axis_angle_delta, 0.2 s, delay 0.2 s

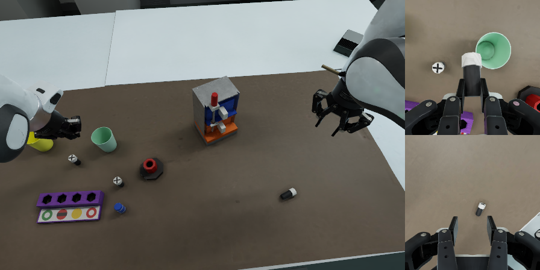R 440 -373 294, -6 -1 -100, -76 -64 5, 44. L 558 373 190, 25 -4 -97, 20 -98 9, 22. Camera 145 -5 810, 51 -5 -86, -10 -99 0

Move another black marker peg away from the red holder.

right position: 0.0 0.0 0.0; rotation: -0.91 -0.17 0.39 0.1; gripper: 4.4
left position: 8.6 6.3 -8.8; rotation: 0.31 -0.92 -0.22 21.3; gripper: 0.0
